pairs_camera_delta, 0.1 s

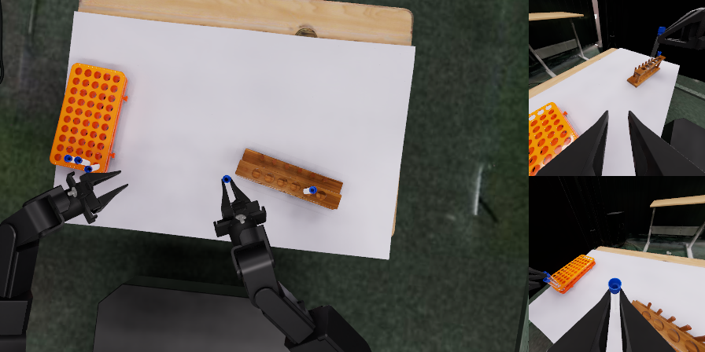R -73 16 1291, -32 -88 35, 95 -29 12, 12. L -297 10 1334, 81 -42 40, 48 88 -5, 28. Camera 1507, 0 -4 -100

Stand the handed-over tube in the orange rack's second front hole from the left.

R: position x=-38 y=-5 z=+3 rotation rx=+0.6 ry=+2.1 rz=-11.5 grip=-6 | L: position x=+44 y=+12 z=-10 rotation rx=+1.0 ry=+0.6 rz=+1.9 grip=+1
